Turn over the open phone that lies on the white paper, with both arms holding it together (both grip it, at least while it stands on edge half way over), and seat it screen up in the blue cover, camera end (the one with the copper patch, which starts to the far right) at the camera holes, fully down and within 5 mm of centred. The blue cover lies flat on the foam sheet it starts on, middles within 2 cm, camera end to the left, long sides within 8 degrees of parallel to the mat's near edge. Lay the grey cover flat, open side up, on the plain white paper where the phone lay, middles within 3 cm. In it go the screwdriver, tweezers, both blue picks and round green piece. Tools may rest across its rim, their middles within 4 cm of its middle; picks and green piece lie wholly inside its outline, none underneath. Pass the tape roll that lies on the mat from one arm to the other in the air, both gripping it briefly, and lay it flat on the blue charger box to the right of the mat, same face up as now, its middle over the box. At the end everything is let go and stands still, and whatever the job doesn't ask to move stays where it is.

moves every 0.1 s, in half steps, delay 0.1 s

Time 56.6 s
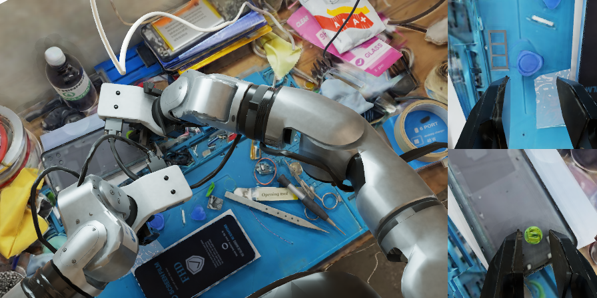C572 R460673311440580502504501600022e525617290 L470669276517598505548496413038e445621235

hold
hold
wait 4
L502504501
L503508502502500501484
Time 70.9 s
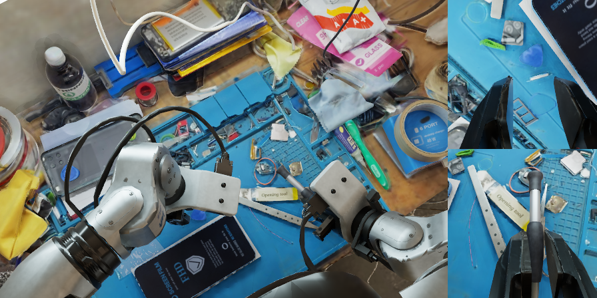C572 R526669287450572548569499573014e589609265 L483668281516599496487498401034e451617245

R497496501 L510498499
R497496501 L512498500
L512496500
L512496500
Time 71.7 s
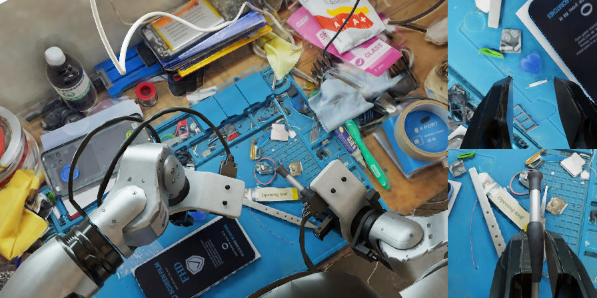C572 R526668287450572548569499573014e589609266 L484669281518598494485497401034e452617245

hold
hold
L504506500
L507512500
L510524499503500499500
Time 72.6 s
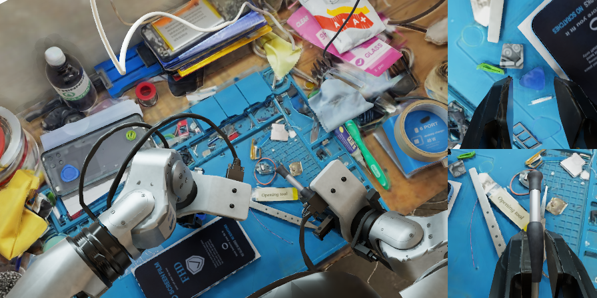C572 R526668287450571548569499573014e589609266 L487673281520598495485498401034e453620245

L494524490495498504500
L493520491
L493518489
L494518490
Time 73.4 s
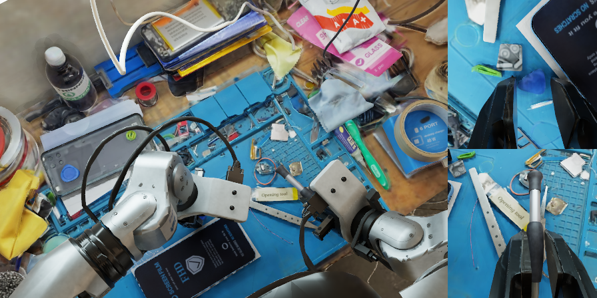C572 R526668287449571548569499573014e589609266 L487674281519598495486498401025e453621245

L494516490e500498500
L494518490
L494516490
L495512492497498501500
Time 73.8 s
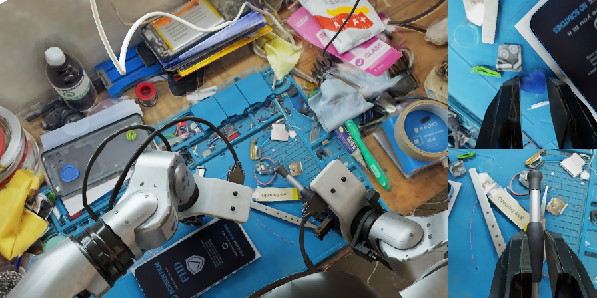C572 R526668287449571548569499573014e589609266 L487674281518598495485498401021e453620246

L496506495
L497492501502498501500
L497480505
L500470504
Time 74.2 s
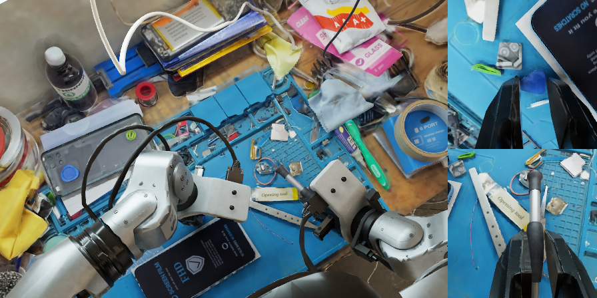C572 R526668287449571548569499573014e589609266 L487674281518598495486498401021e453620246

L502466501
L501480498
L499492497
hold
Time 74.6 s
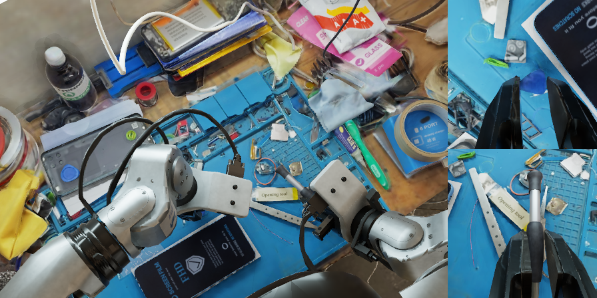C572 R526668287449571548569499573014e589609266 L487669282518598496486499401021e452617246

hold
L489498503501492498500
L478498506502484497500
L454494515502464492500
L437494520504448489500
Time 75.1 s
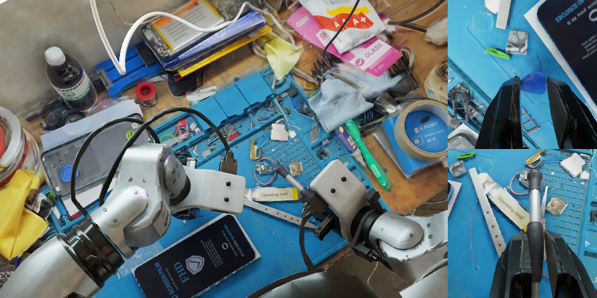C572 R526668287449571548569499573014e589609266 L484669282519598498492499400021e451617245

L421492527505436487500
L419492531505432487500
L414490535505430487500
L411490533505428487500
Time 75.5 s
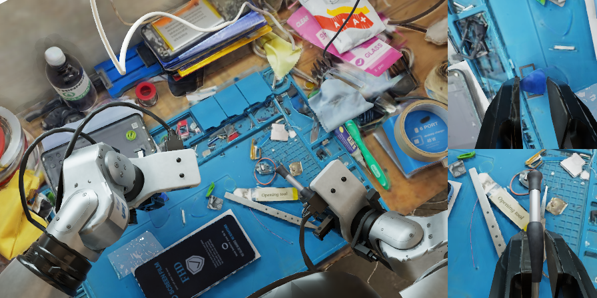C572 R526668287449571548569499573014e589609266 L471667286525596509529501404021e447618240

L408490534506428485500
L407492531505426484500
L411494528504430486500
L412496527503432488500
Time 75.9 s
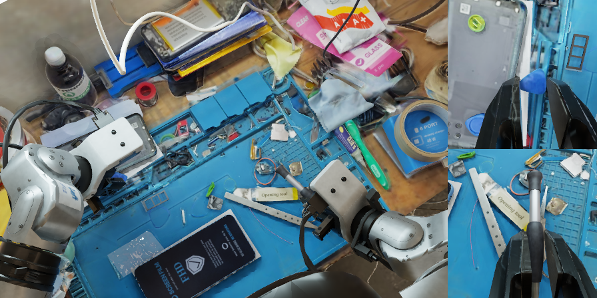C572 R526668287449571548569499573014e589609266 L457665292526594523566500425021e446618237

L433508518502450492500
L452516511501464494500
L474524505501482498500
L488532500500492500500
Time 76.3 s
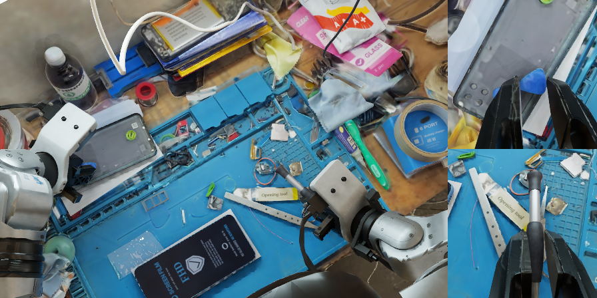C572 R526668287449571548569499573014e589609266 L447667296523592532585497447021e447619238

L497528498
L495520497
L497512498
L497508498
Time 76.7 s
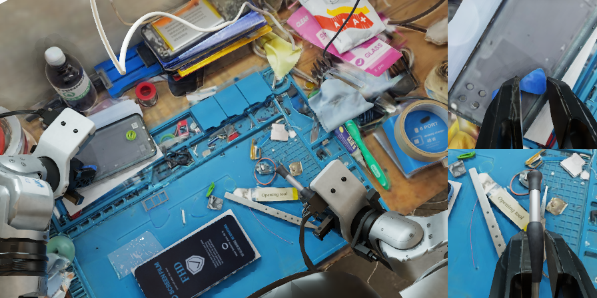C572 R526668287449571548569499573014e589609266 L446670296523592533586497449021e448621239

L497506498499502502508
L497506498499502502508
L498504496499500502505
L498504496
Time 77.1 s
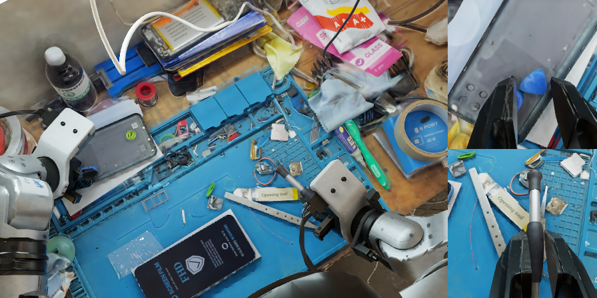C572 R526668287449571548569499573014e589609266 L446671296523591533586497449028e448621239

L498504496
L495502497
L497502498
hold
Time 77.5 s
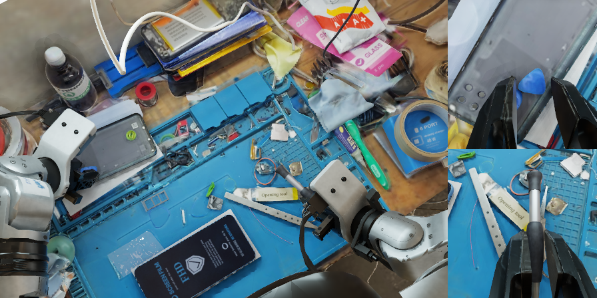C572 R526668287449571548569499573014e589609266 L446671296523592533586497448028e448621239

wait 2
R492498502 L498496499
R481498505500496500490 L498492499
R461498507500490500490 L500482500
R448502509499486497490 L503474502
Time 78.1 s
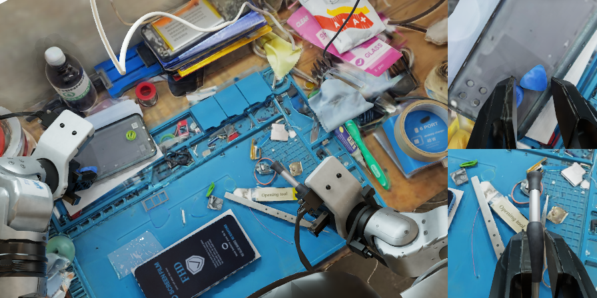C572 R523667288448570549567499574014e588611267 L445671295522592533586497449028e447621238

R437504509498484496490 L503468499
R434506509497484493490 L501466494503502499500
R430510512496482491490 L499466478508498495500
R424508515498480492490 L496466467512496491500
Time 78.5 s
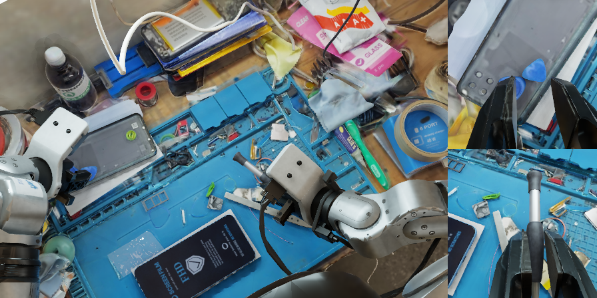C572 R509665292442568545560498580014e581620274 L444666294521592533586498450028e445619236

R414508519498478492490 L492466451516492489500
R408508522498476492490 L491462445521492489500
R401506529500476493490 L493460438524492487500
R397508529499474495490 L486454438526492488500
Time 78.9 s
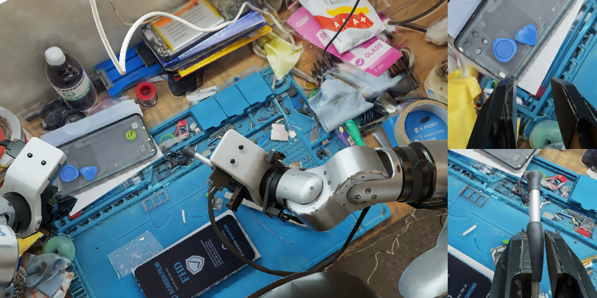C572 R492663295437568537547497588014e565626284 L441663283523589540589497455028e441619223

R395508531500476496490 L486454445526492488500
R400508538503478495490 L492450458528496489500
R406504540505480496490 L496458475523496493500
R410502537504482498490 L496462488518498497500
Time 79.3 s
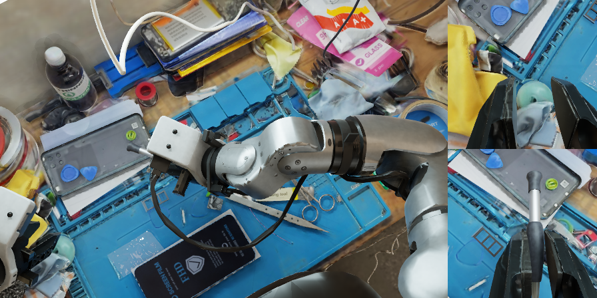C572 R472664299432569525532497595014e548626290 L438659271526582550592495460028e440618207

R417500534503484499490 L500476500513500498500
R422498537504486500490 L499486502508500498500
R429494537504486500490 L500490504
R432494532504488500490 L499492502
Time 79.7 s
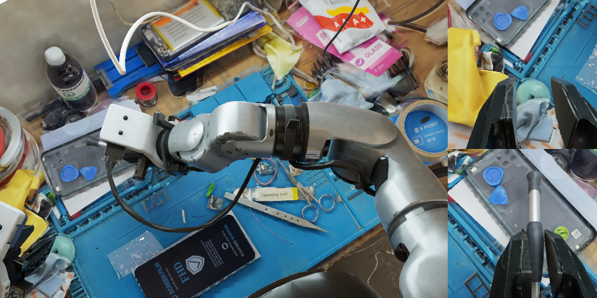C572 R458666303431570517520497598014e534622291 L438656270527579555592497460028e440617203

R450500529504492500490 L497496501
R461506523503494502490 L497496501
R477512519
R484514511
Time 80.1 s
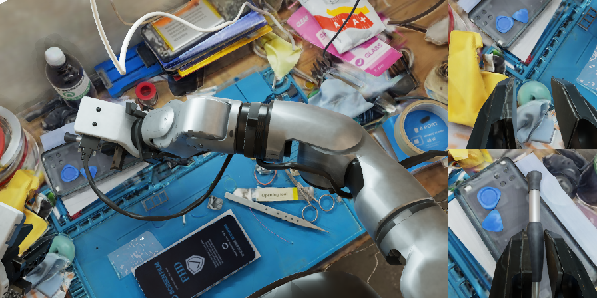C572 R450668305430571513515497599014e525620289 L438655270527578556592497460028e440617203

R491508511
R491506507
R494500506
R495498504
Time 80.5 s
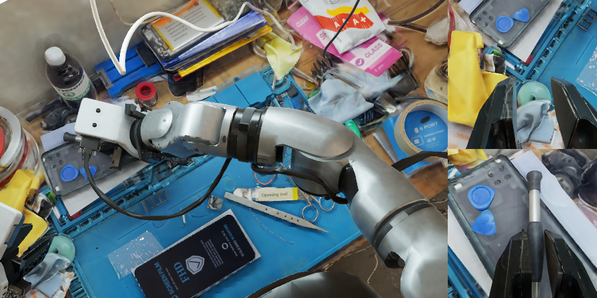C572 R449671307429570513515496599014e523621288 L438655270527578556592497460028e440617203

R496496502503500499514
R495496504503500499512
R496494502503500499509
R495492504
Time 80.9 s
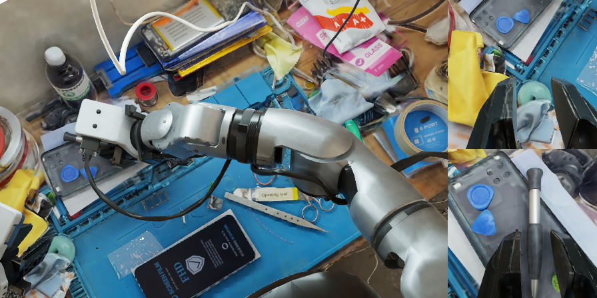C572 R449671307430570513515496599024e523621287 L438655270527578556592497461028e440617203

R495490504
R493490503
R496492502
R499496502
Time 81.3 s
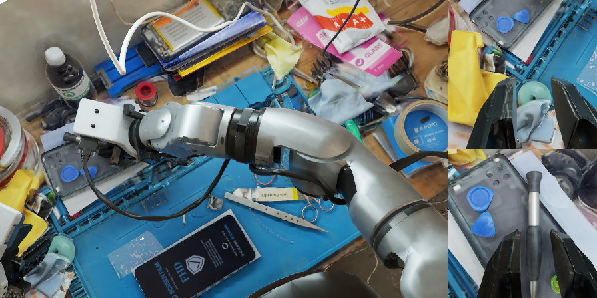C572 R449671307430570514514495599024e523621287 L438655270527578556592497461028e440617203

hold
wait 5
R500496500
R500492500
R500482500
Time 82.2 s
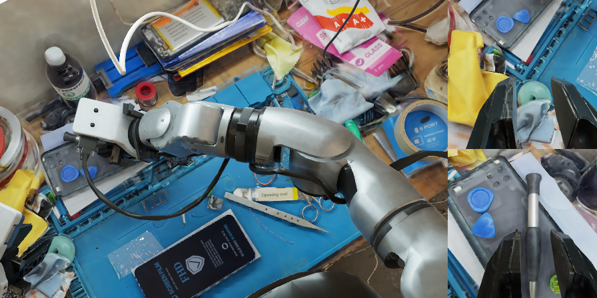C572 R449670307430570514514495599024e523621288 L438655270527578556592497461028e440617203

R500474500
R507474492
R514478488
R533488480496504500500
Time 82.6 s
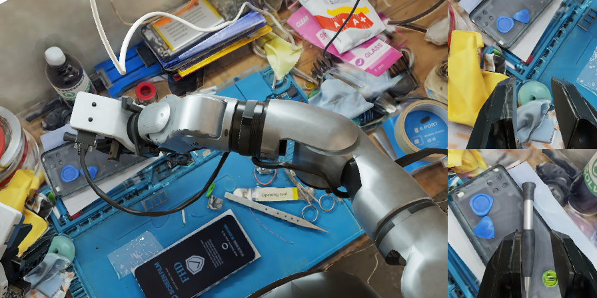C572 R450666308430570515514493599024e525619289 L438655270527578556592497461028e440617203

R548502470493506500500
R563508468494508499500
R562502458495504501500
R572500454496504502500
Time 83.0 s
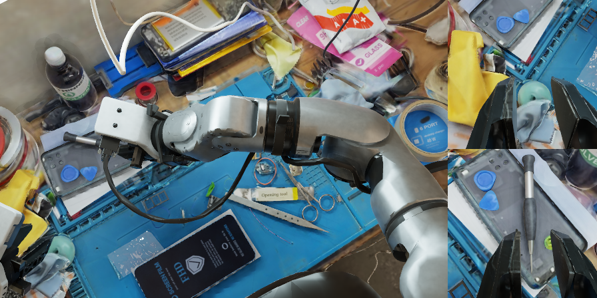C572 R459666305431571517519494598024e535622291 L438655270527578556592497461029e440617203

R577500453495506504500
R587500452493508503500
R592498450493510503500
R603502445493510503500
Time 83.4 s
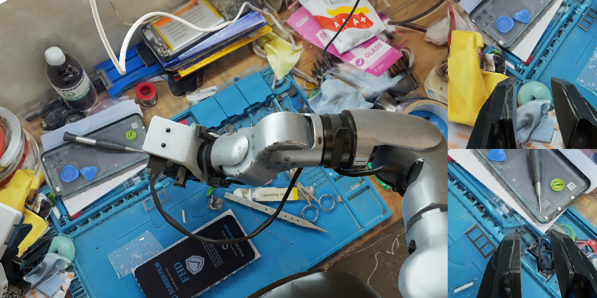C572 R476668299433571520524495597024e550625290 L438655270527578556592497461029e440617203

R607500445495512504500
R604496443494510506500
R601496444494510506500
R592498450497510505500
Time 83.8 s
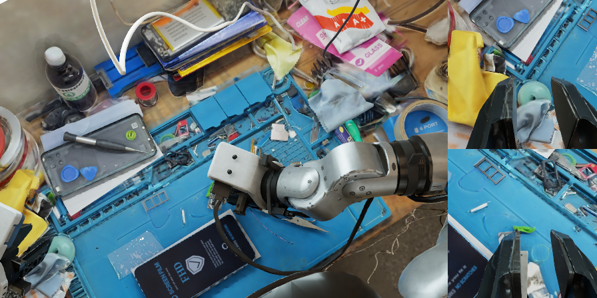C572 R497669290436573523532497595024e569623284 L438655270527578556592497461029e440617203

R583498459500510504500
R553494469499506506500
R535494477499502506500
R514496485
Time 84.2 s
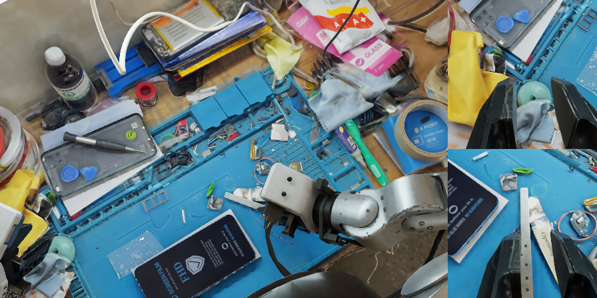C572 R511669285437572527537498593024e582615276 L438655270527578556592497461029e440617203

R510502487
R504504489
R507506488
R507508488494502499500
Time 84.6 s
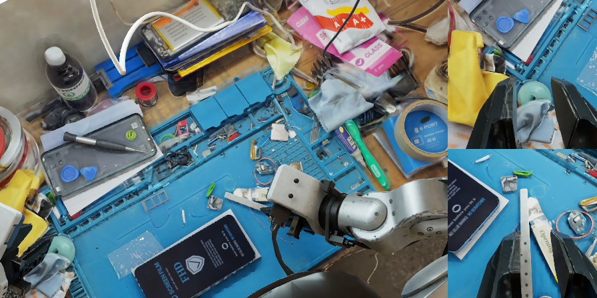C572 R511668285435571528537497593024e583614275 L438655270527578556592497461029e440617203

R507508488495502497500
R505506491
R502504492
R503506495
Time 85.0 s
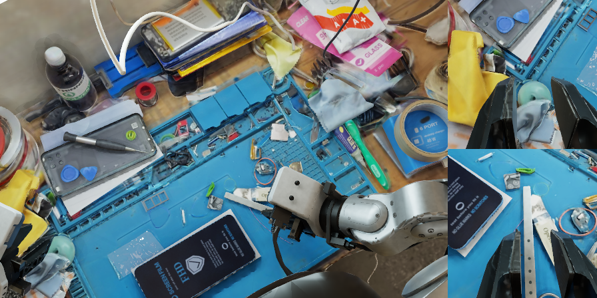C572 R512669283435571527537498593024e583614274 L438655270527578556592497461029e440617203

R503504495
R502502497
hold
hold
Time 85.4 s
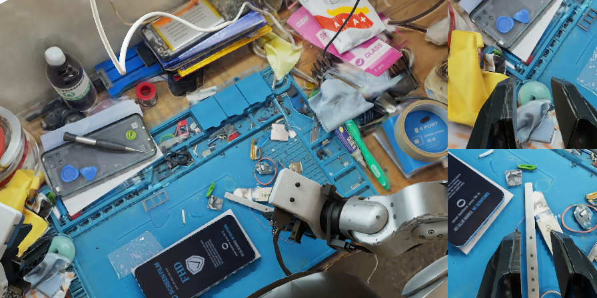C572 R512669283436572527537499593024e584614274 L438655270527578556592497461029e440617203

hold
hold
R504510498
R508518495500496500500
R509528496
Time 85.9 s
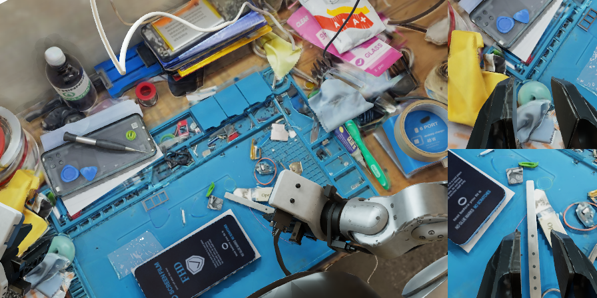C572 R513670282436572526537500593024e584614274 L438655270527578556592497461029e440617203

R508534498
R504528500
R502520501
R502510501
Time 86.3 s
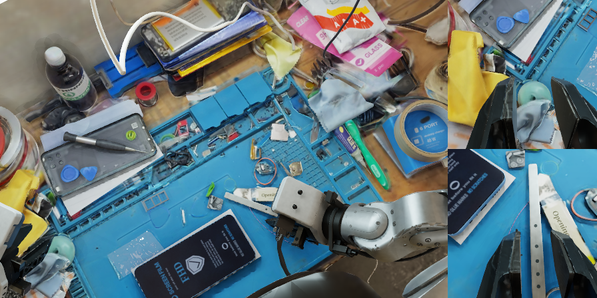C572 R514675281436572525536500593024e584617272 L438655270527578556592497461029e440617203

R502506501
R502504501502498501476
R502502501502498501476
R502502501500498500489
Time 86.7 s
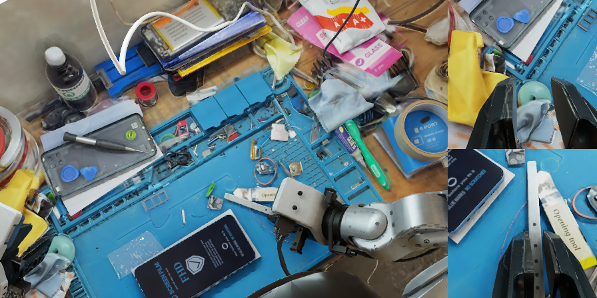C572 R514676281435572525536499593008e584617272 L438655270527578556592497461029e440617203

hold
hold
hold
R497486505
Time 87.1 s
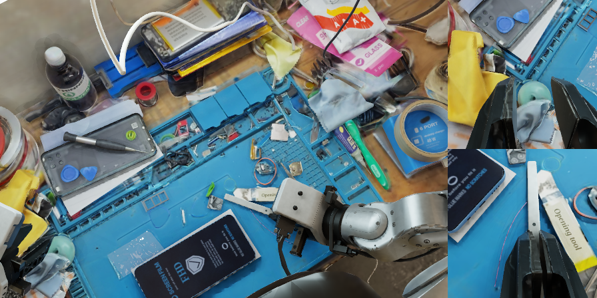C572 R514676281435572525535500594004e584617272 L438655270527578556592497461029e440617203

R496472507
R491460507
R490456506
R489470503
